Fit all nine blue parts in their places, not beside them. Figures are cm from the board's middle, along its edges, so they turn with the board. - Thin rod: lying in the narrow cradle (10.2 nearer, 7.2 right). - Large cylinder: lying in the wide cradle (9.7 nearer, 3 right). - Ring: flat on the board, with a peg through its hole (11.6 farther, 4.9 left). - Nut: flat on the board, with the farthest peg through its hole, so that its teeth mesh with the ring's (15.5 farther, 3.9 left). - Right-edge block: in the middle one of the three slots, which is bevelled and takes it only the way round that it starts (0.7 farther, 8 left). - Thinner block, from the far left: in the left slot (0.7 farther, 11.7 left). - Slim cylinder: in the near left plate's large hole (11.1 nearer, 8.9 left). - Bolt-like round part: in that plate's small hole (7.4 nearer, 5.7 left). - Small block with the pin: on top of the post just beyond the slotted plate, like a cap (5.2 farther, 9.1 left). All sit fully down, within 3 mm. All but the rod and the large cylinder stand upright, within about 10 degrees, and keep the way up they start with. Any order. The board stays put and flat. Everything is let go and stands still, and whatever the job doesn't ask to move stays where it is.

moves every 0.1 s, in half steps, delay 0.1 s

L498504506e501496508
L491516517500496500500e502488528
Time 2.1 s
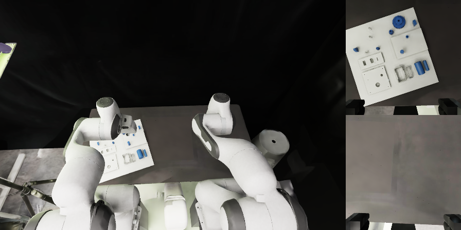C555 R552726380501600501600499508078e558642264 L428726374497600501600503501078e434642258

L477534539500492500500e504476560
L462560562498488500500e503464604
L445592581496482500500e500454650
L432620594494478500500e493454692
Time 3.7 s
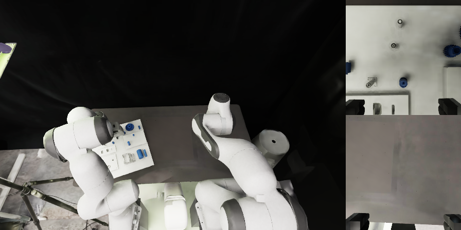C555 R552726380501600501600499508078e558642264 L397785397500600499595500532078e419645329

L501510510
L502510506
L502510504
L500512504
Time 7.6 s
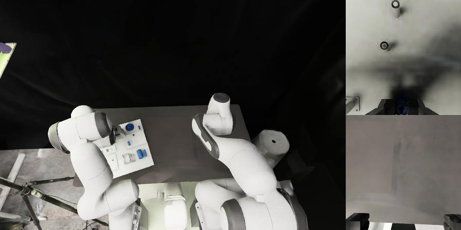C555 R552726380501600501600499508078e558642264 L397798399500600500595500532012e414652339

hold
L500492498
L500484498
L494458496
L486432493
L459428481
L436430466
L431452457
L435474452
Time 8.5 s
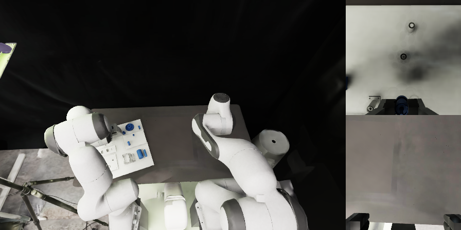C555 R552726380501600501600499508078e558642264 L390792399499600502595500532012e414650335

L462496461
L488508471
L507508482
L513508489
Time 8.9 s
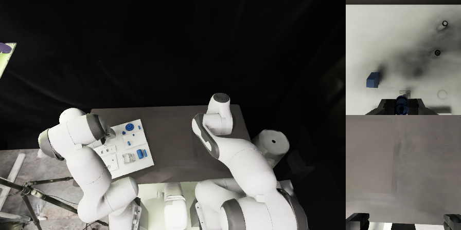C555 R552726380501600501600499508078e558642264 L382791395499600501595501532012e411649333

L513504493
L510500495
L510496497
L510496497
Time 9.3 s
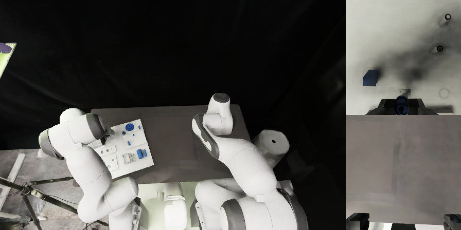C555 R552726380501600501600499508078e558642264 L382793394499600500595501532012e410650334

L508494497
L508494497
L508494497
L506494496
L504494496
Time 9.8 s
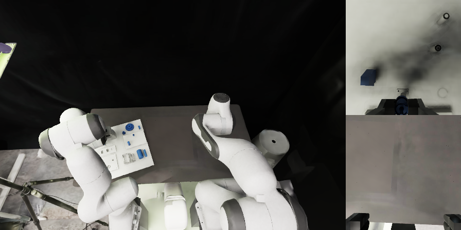C555 R552726380501600501600499508078e558642264 L383793394500600500595500532012e410650334

L502494498
L500494498
L500494498
L500496498
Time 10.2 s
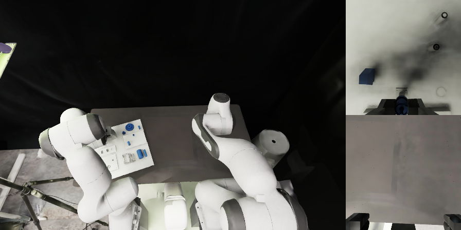C555 R552726380501600501600499508078e558642264 L383792394500600500595500532012e411650333

hold
hold
hold
hold
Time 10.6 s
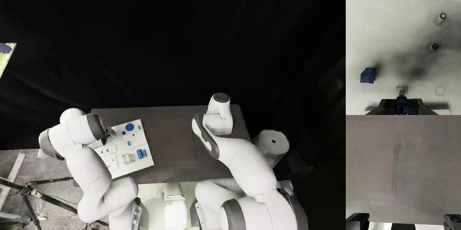C555 R552726380501600501600499508078e558642264 L384792393500600500595500532012e411649333

L500504500
L500508500
L500512500
L500516500
L500518502
L498520502
L498520504
L498522504
L496520506
L496520506
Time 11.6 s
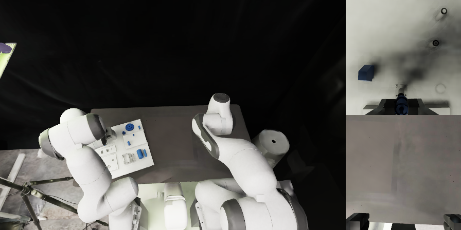C555 R552726380501600501600499508078e558642264 L384793393500600499595500532012e411649333

L496518506
L495518508
L495516508
L493512510
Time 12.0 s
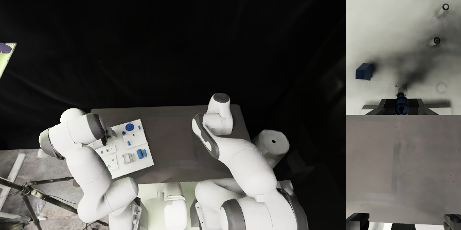C555 R552726380501600501600499508078e558642264 L384794392501600499595500532012e410650334

L495512510
L496510506
L498510502
L498510500
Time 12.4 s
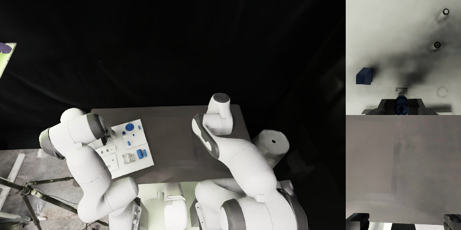C555 R552726380501600501600499508078e558642264 L384794393500600500595500532012e410650334

L500506500
hold
hold
L500500500500500502514
L500500500500500502512
